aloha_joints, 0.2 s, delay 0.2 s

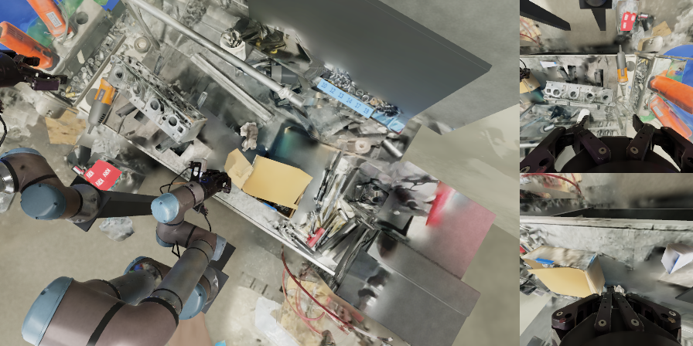R joints 101 -86 152 -195 -109 0, 406 -160 97, 64 -22 -73, 3 96 -26, 0. L joints 72 -127 113 -104 -81 -15, 371 339 421, 51 -1 -86, 1 100 -1, 88. Camera 362 -325 1170, 10 7 -99, 54 -84 0
[1.256, -2.224, 1.964, -1.809, -1.421, -0.263, 1.00, 1.754, -1.507, 2.660, -3.396, -1.910, 0.006, 0.01]

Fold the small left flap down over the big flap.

[1.256, -2.224, 1.964, -1.809, -1.421, -0.263, 1.00, 1.418, -1.878, 2.569, -2.867, -1.513, -0.240, 0.01]
